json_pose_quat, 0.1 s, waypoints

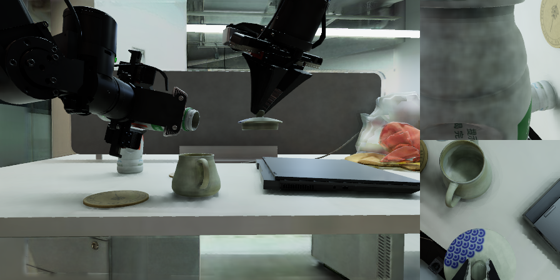R 334 -72 145, 39 31 -86, 63 -78 0, 13. L 444 128 145, 98 -15 -9, -6 21 -98, 66. Camera -53 -13 108, 100 4 -3, 4 -100 0
{"right": {"position": [0.334, -0.072, 0.145], "rotation": [0.085, -0.911, -0.320, -0.246], "gripper": 0.013}, "left": {"position": [0.444, 0.128, 0.145], "rotation": [0.487, -0.424, 0.606, -0.465], "gripper": 0.066}}

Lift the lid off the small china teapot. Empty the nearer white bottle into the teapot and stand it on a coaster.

{"right": {"position": [0.335, -0.073, 0.145], "rotation": [0.086, -0.912, -0.317, -0.245], "gripper": 0.000}, "left": {"position": [0.442, 0.118, 0.155], "rotation": [0.296, -0.574, 0.501, -0.577], "gripper": 0.025}}
